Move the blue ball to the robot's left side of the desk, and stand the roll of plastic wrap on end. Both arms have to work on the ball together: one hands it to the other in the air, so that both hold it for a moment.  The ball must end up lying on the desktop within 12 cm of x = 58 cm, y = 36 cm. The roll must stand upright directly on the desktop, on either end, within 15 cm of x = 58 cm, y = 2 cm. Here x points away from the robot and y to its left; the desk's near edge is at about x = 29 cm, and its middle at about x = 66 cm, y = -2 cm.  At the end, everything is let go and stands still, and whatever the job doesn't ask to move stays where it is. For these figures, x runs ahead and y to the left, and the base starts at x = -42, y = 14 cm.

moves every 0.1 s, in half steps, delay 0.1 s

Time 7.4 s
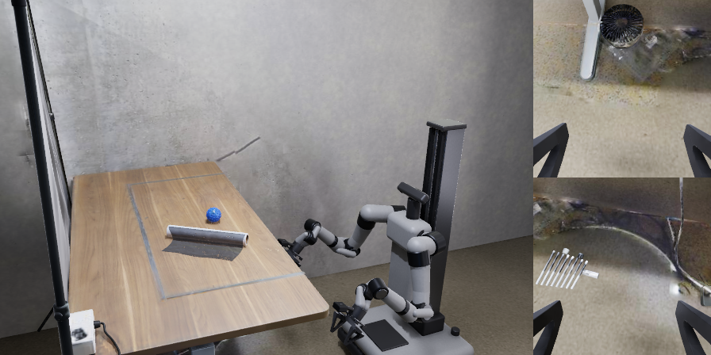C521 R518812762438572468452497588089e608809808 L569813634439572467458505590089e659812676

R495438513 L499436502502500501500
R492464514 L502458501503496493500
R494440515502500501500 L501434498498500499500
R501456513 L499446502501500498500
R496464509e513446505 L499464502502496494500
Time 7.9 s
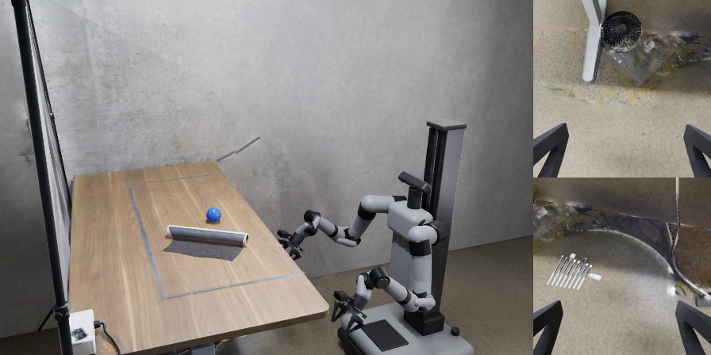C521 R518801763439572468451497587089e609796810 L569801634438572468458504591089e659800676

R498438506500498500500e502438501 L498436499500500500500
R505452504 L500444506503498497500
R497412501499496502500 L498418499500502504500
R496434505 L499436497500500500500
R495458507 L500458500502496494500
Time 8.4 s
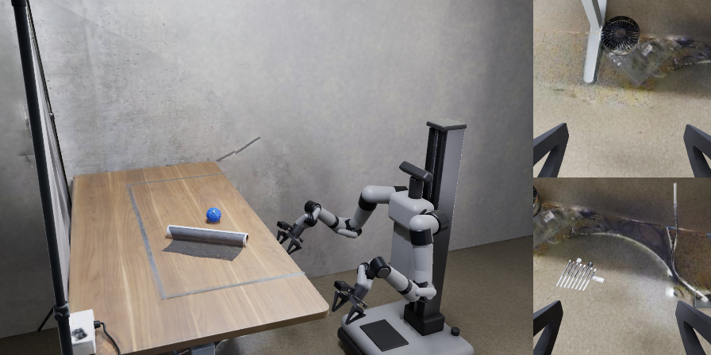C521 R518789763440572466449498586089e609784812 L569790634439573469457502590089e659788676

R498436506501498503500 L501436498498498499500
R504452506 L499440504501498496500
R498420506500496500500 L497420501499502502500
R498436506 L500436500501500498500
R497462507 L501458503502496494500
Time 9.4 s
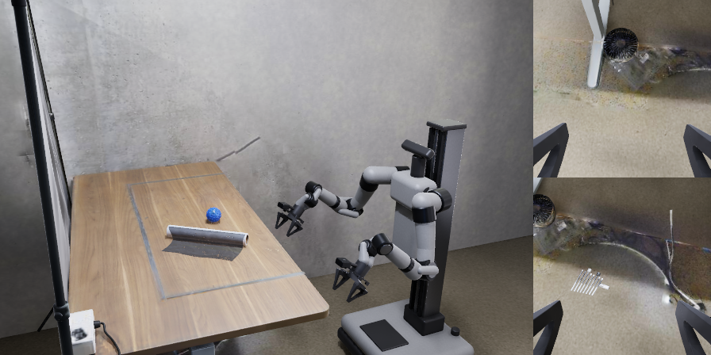C521 R518765763441571461444498583089e610757816 L569766634439573469457502590089e659763677

R497436507 L500434500500500500500
R495462507e509428521 L501458503503496493500
R496438505500496500500e499418523 L498436499501500498500
R501454513 L499440504504496495500
R495418513502498501500 L496416499499502504500
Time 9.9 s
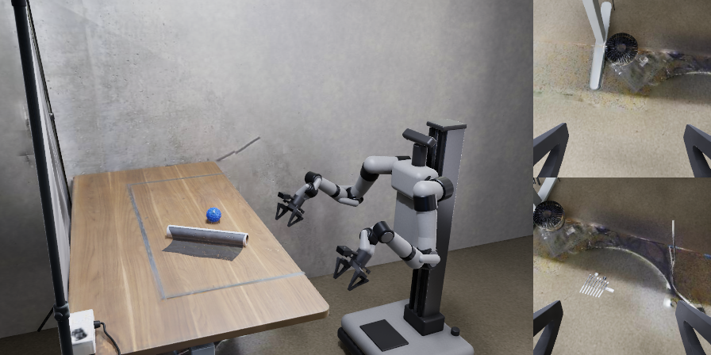C521 R518753763442570459442500582089e610743819 L569754634439573469456501590089e659751677

R495438507 L499436497501498498500
R497464507 L502460501503496493500
R495438507502500501500 L499434497500500500500
R501456509 L496438505502498494500
R496418505500496500500e491412518 L496418499499502504500
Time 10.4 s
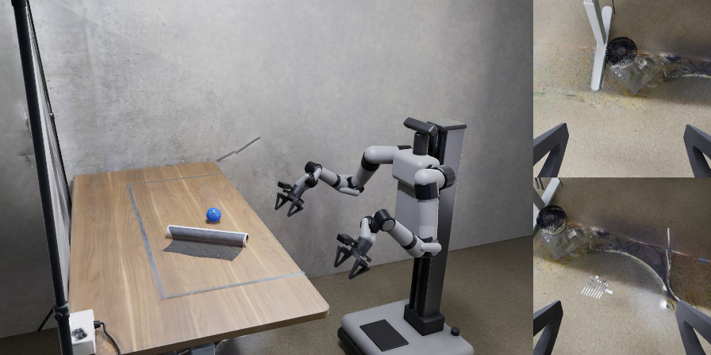C521 R518741763442570458441500581089e610729821 L569742634439573469456501590089e658739678

R495438507e500416522 L499434497500498500500
R491462512 L499458504503496493500
R489440513 L496434499501500498500
R498454510 L494440504504498495500
R491416505502498501500e489414511 L493416497499500502500
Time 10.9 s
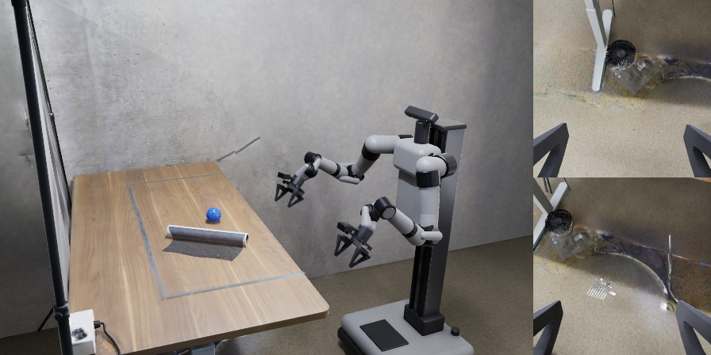C521 R518729762444570456438501579089e610714824 L569730634440574470455500590089e658726678

R491438507e496418516 L497436497501498498500
R489460513 L497454501502498494500
R487442510504500500500 L491434496501500498500
R494456510 L492440499502498494500
R484414502502498501500 L484414496499502502500
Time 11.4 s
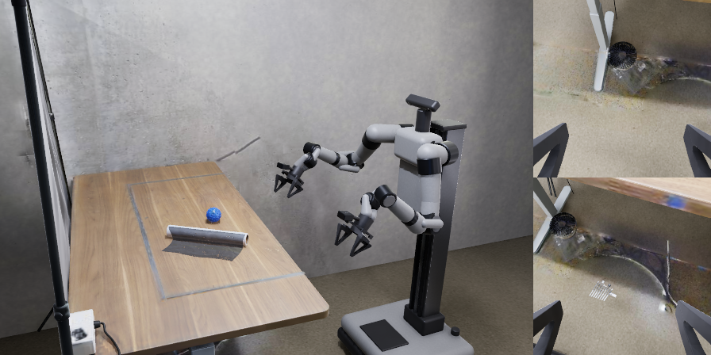C521 R517717762445570454437501578089e608699825 L568718633441575469454500589089e657713678

R487438506 L491436501502498494500
R473418498503498499500 L474416490501500498500
R478446500 L481438494504496491500
R466416499504500500500 L468412489501500498500
R476438501 L479434498503498493500
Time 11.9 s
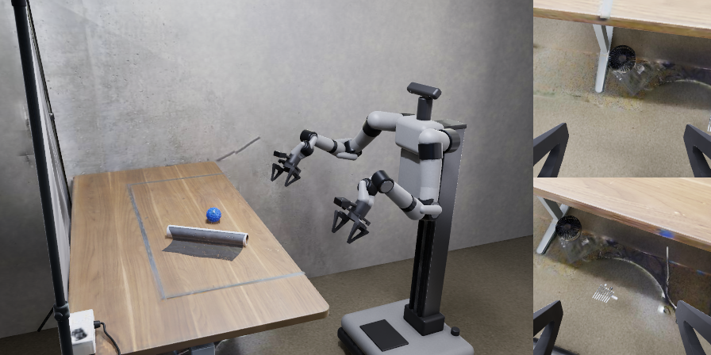C521 R513704760447571454436502576089e604683824 L564705631442576470454500589089e652697676

R470436499 L475434492503496493500
R469440496503502497500 L470434495503498493500
R477458499 L477452497502500494500
R483460500e488458497 L488460497
R495486502 L496484500
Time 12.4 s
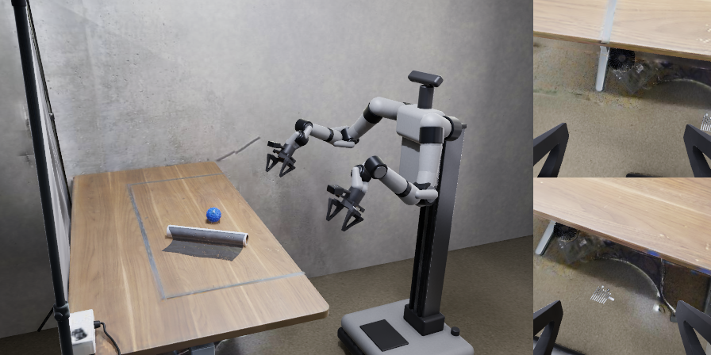C521 R508694759447573455436501577089e600670822 L560695630445578471453500589089e648684675

R500502506
R496502509
R496500509
R496500509
R498498506
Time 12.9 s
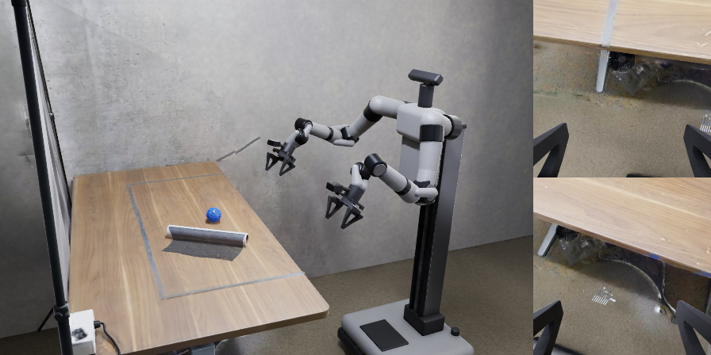C521 R508693758448573455435501576089e600668822 L559694630445578471454500589089e647682675

R498498506
R499498504
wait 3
B505498501
B509496501
B514494500
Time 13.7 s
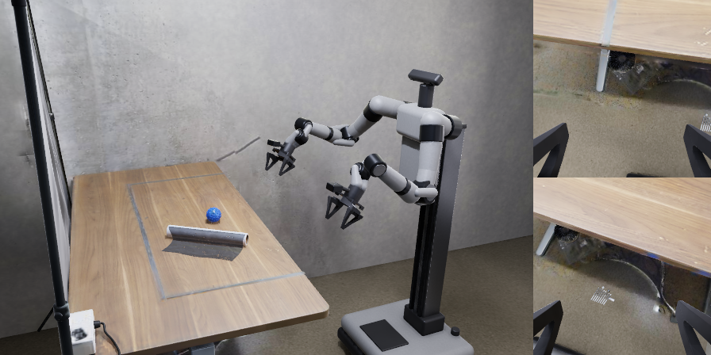C521 R508693759448573455436501577089e599668822 L559694630445579471453500589089e646682675

B517493500
B518492500
B518492500
B518492500
B518492500
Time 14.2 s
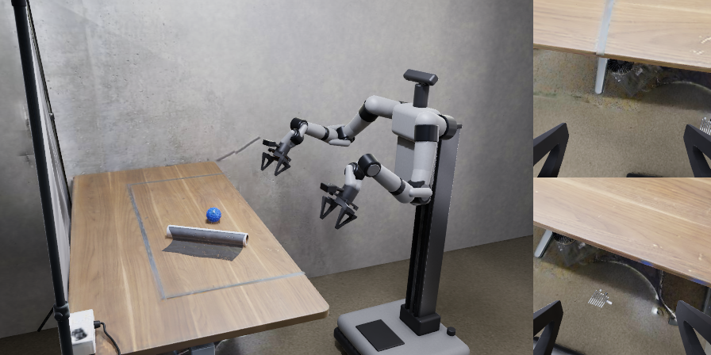C521 R502693759448573455436501577089e594668822 L553694630445579471454500589089e641682675

B518492500
B518492500
B518492500
B518492500
B518492500
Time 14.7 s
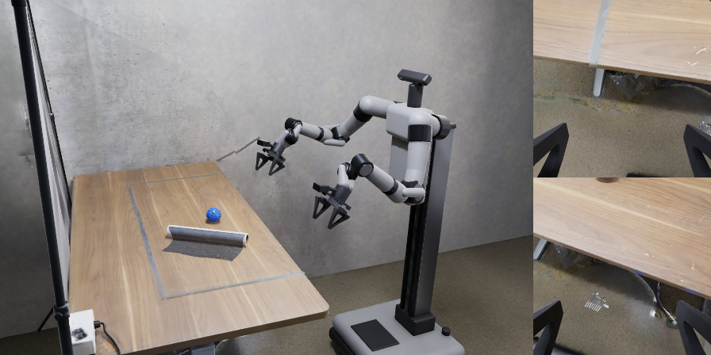C521 R496693759448573455436501577089e588668822 L547694630445579471454500589089e635682675

B518492500
B518492500
B518492500
B518491500
B518491500
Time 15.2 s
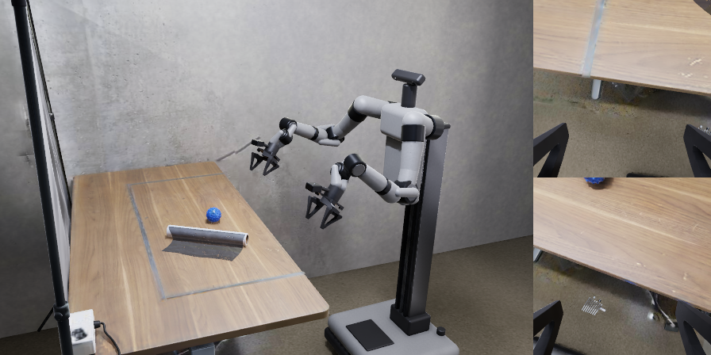C521 R489693759448573455436501577089e582668822 L541694630445579471454500589089e629682675

B518491500
B518492500
B518492500
B518492500
B518492500
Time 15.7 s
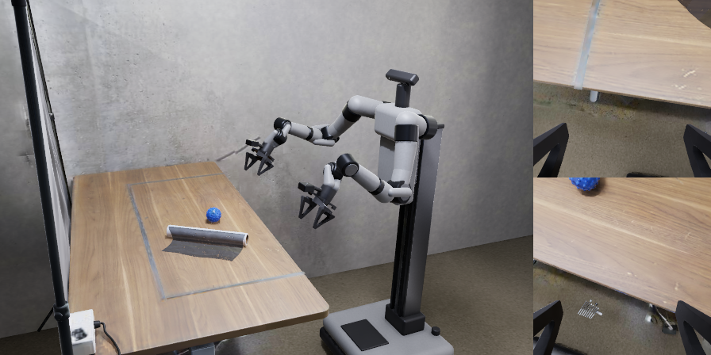C521 R483693760448573455436501577089e575668823 L535694630445579471454500589089e623682675

B518492500
B518492500
B518492500
B518492500
B518492500
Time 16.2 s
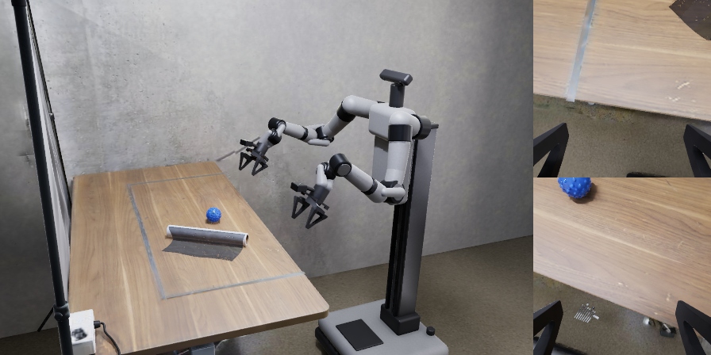C521 R477693760448573455436501577089e569668823 L529694630445579471454500589089e616682675

B518492500
B518492500
B518492500
B518492500
B518492500
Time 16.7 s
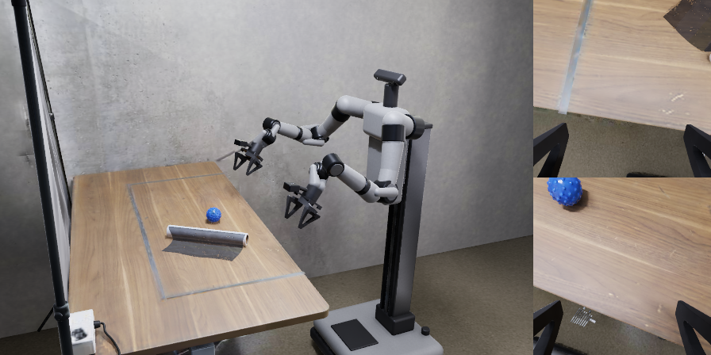C521 R471693760448573455436501577089e563668823 L522694631445579471454500589089e610682676

B518492500
B518492500
B518492500
B518492500
B518492500
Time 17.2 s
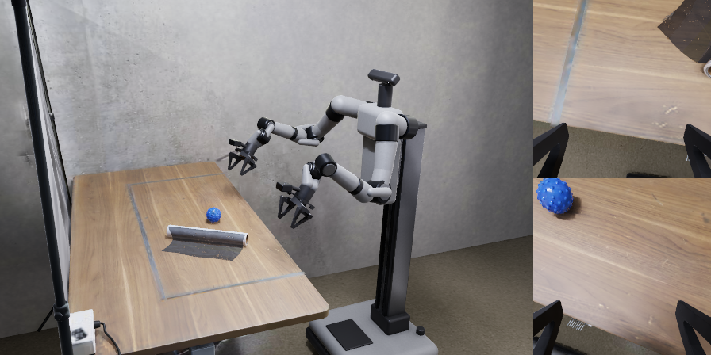C521 R465693760448573455436501577089e557668823 L516694631445579471454500589089e604682676

B518492500
B518491500
B518491500
B518491500
B518492500
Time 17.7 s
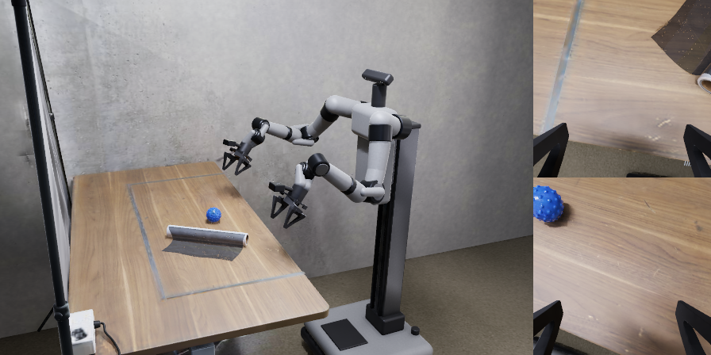C521 R459693760448573455436501577089e551668823 L510694631445579471454500589089e598682676

B518492500
B518492500
B518492500
B518492500
B518492500
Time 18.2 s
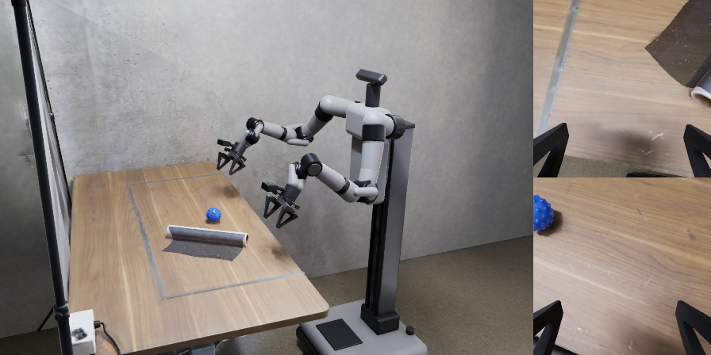C521 R453693760448573455436501577089e545668823 L504694631445579471454500589089e592682676

B518492500
B518492500
B518492500
B518492500
B518492500
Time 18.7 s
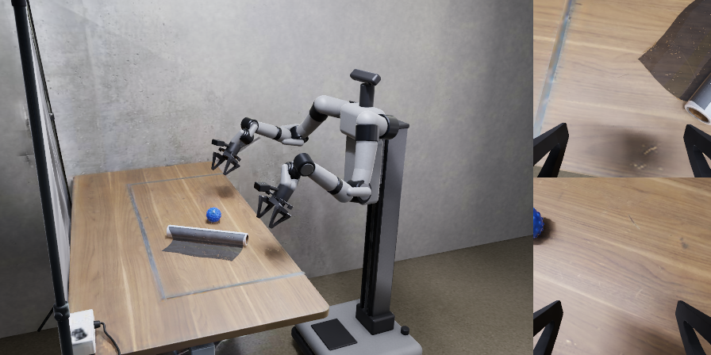C521 R446693761448573455436501577089e539668824 L498694631445579471454500589089e586682676

B518492500
B518492500
B518492500
B518492500
B518492500
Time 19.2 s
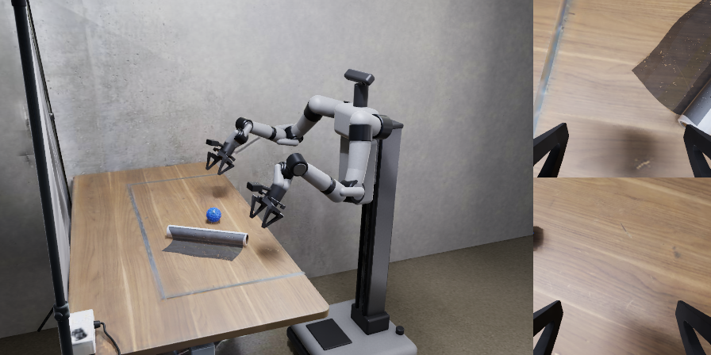C521 R440693761448573455436501577089e532668824 L492694631445579471454500589089e580682676

B518492500
B518492500
B518492500
B518492500
B518492500
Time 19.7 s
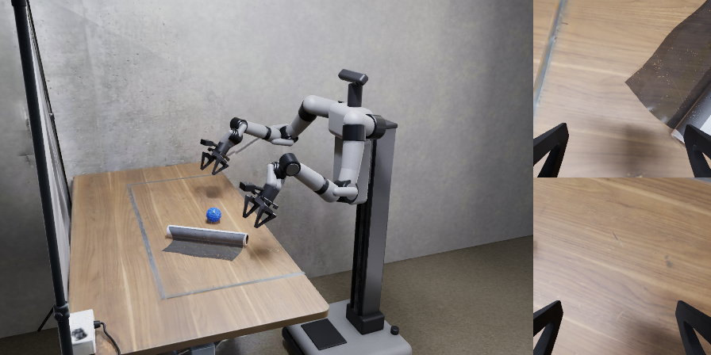C521 R435693761448573455436501577089e527668824 L486694632445579471454500589089e574682677

B518491500
B518491500
B518491500
B518492500
B518492500
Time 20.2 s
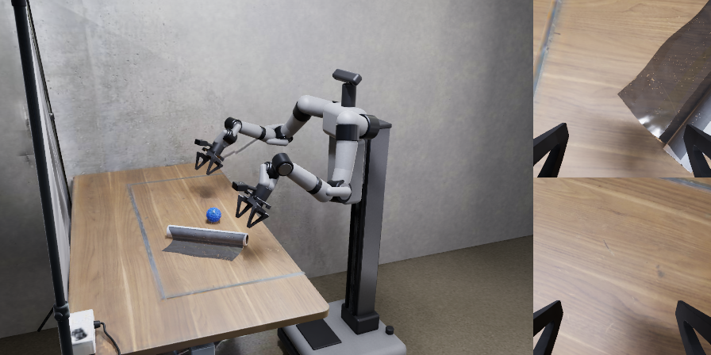C521 R428693761448573455436501577089e520668824 L479694632445579471454500589089e567682677

B518492500
B518492500
B518492500
B518492500
B518492500
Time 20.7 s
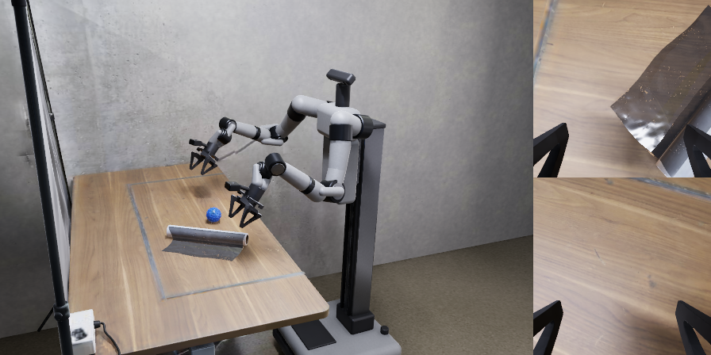C521 R422693761448573455436501577089e514668824 L473694632445579471454500589089e561682677

B518492500
B518492500
B518492500
B518492500
B518492500
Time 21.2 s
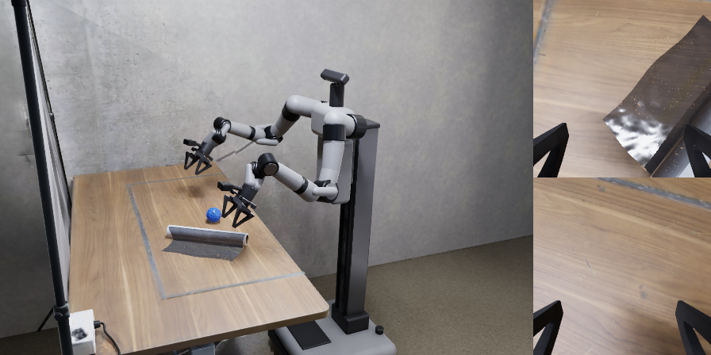C521 R416693761448573455436501577089e509668824 L468694632445579471454500589089e556682677

B514494500
B509496500
B505497500
hold
hold
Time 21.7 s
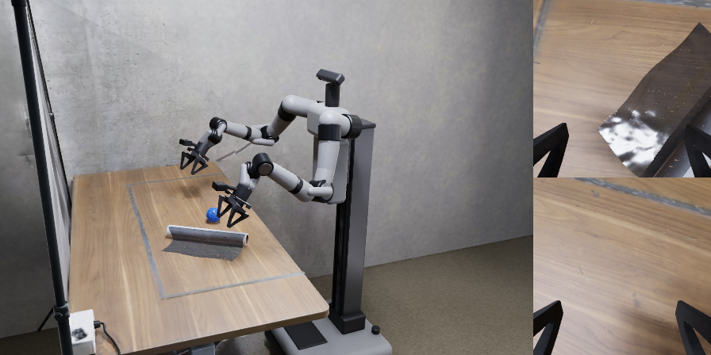C521 R412693761448573455436501577089e505668825 L464694632445579471454500589089e552682677

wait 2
R514502482500494500500 L493502512500508500500
R527508464502490501500 L486506525500516500500
R543512446503486499500 L480508533501522498500
R546510439503484499500 L480506533501522498500
R543506442501484498500 L479506532500522500500e506490485
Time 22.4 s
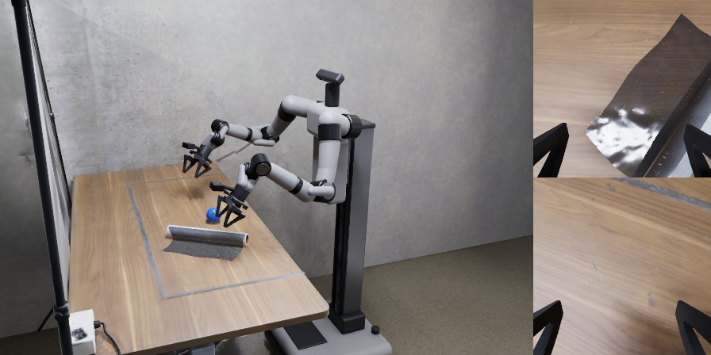C521 R419696754452574453430500572089e505669824 L461697639444580478465501594089e554681675

R543506440501484498500 L477502532500524500500e506486485
R542504437502484501500 L479504531498524499500
R542502437502484501500 L479500532497522501500
R540496438499486502500 L480500529498522499500
R540496438499486502500 L480506533501524498500
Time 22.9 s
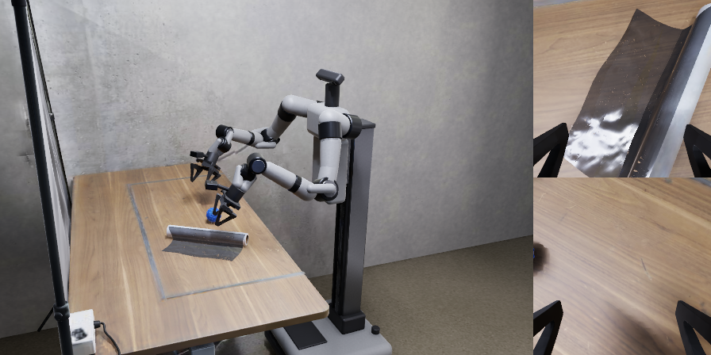C521 R430701741460576449422501562089e504671821 L455699648441580490484501599089e555677670

R542500437500484500500 L480504529500522500500
R542500437502484501500 L480502529500522500500
R540496436501484503500 L480506533501524498500e502454468
R542496437500484500500 L479502531500522500500e499452470
R538496442500486500500 L482498523500520500500
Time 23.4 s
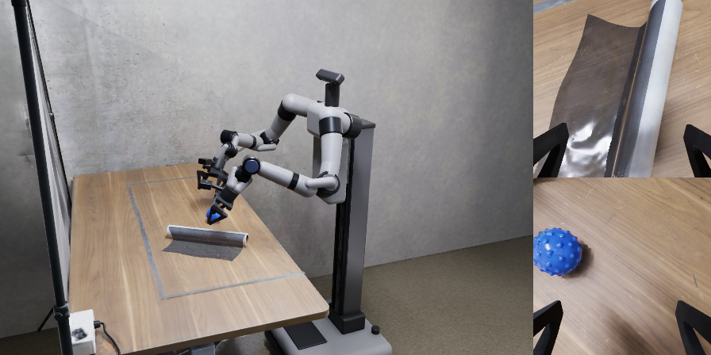C521 R440704728468578446415501552089e503672816 L450702657441581502503500600089e555671665

R531494448499488502500 L483500521500518500500
R527494453499488502500 L486500520498516499500
R521496463501492503500 L489500513498512499500
R513494473500494500500 L493498508500510500500
R511494477500494500500 L494498504500508500500
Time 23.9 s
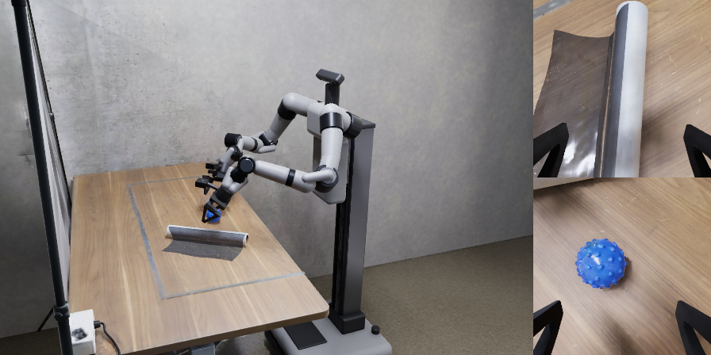C521 R448705717473578443410501544089e502673812 L446703663442581510516499599089e554665662

R510496480 L496500505498506499500
R513494479 L496498505498506499500
R510496480500496500500 L493496506500506500500
R509498484e494492493 L494496504500506500500
R509496484500494500500 L496498505
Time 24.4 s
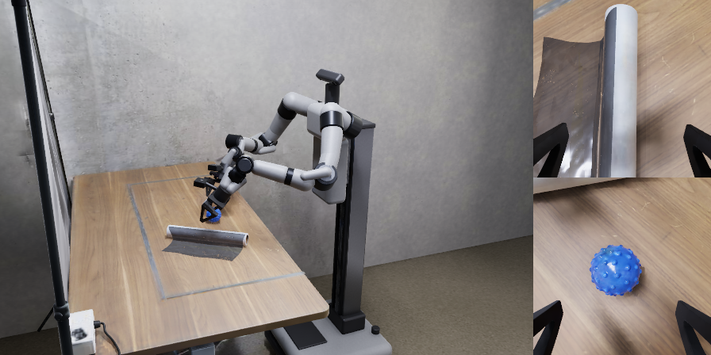C521 R451706714475579444409500541089e501673809 L444704665443581513522500598089e553662661

R507492483 L495498507500506500500
R503490488
R503496493 L498496499
R503494493 L499496497
R503494493 L501496498
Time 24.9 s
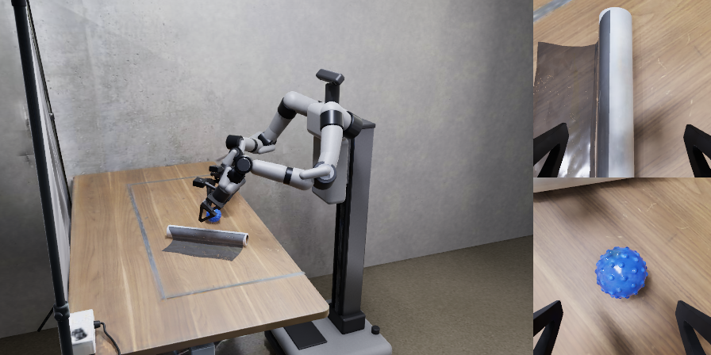C521 R451706712475579443408500540089e500672809 L443704666443581514524500597089e552661661

R503494493 L501496498
R503494493 L501496498
R501494496
R499494497 L501496498
R501496498
hold
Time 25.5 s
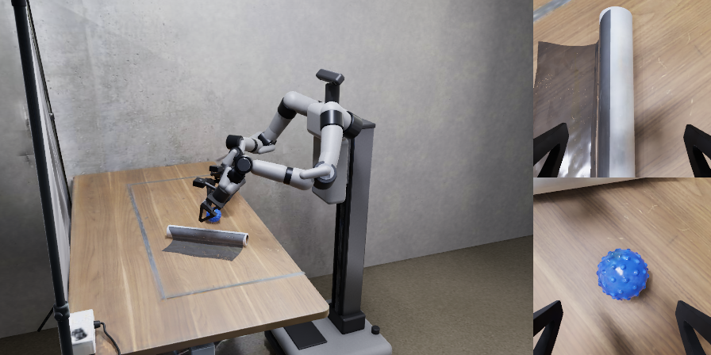C521 R452705712475579443408500540089e500672809 L444704666443581514524500597089e552661661

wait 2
R497510492 L486508497501500498500
R493522484 L473516492500498496500
R489540478 L470538495498498488500
R486544475 L470548512499502487500
R490530483 L480534513499502491500
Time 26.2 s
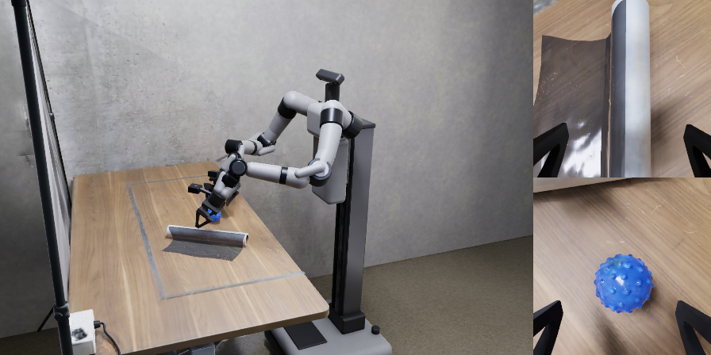C521 R450713708476579443408501540089e500673806 L440712663449585512523500597089e546659664

R491522486 L485526511500500494500
R490520483 L488530508498500493500
R493524484 L491534512499500491500
R494518487 L495528513501502492500
R493510491 L494516510
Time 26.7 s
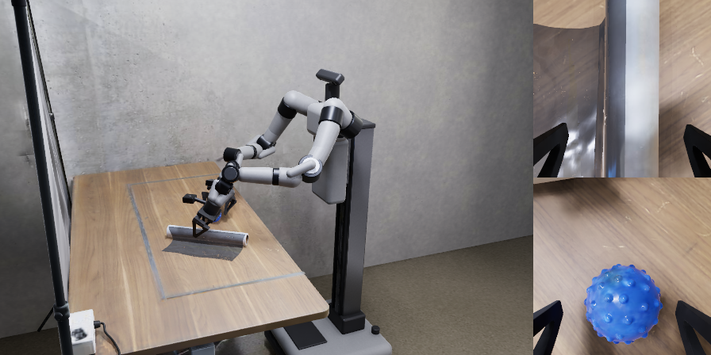C521 R448719704476579443408501540089e500673802 L438720664455589511523499597089e540657668

R494510493 L492510510499500497500
R496510494 L494514509500500496500
R496510494 L494516509500500496500
R497508492 L494514509500502496500
R497508492 L496512511
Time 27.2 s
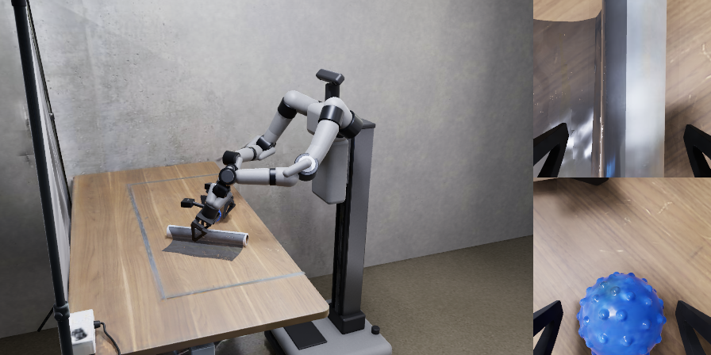C521 R447722703476578443408501540089e500674800 L437723663458590510523500597089e537657671

R498506495 L496508511501502498500
R498502499500500500460 L496504509501500498460
R498500499500500500460 L497502507501500498460
R498498499500500500473 L496500509500500500460
R497498501500500500493 L499498508500500500460
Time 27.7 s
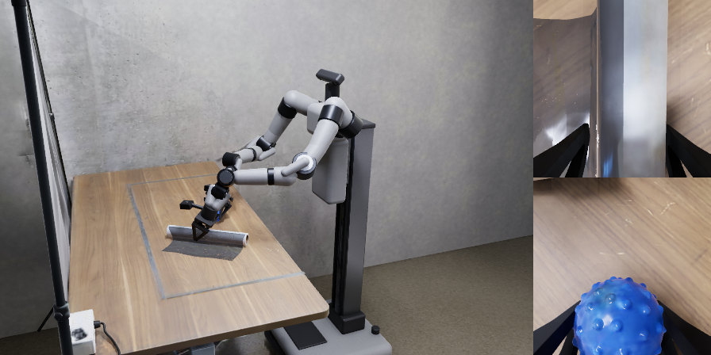C521 R447722702476578443408501540055e500674800 L436724665459591510523499597045e535656672

R497498501500500500494 L501500503500500500460
R497498501500500500494 L501502503501500498460
R497498501500500500504 L501502503501500498460
hold
hold
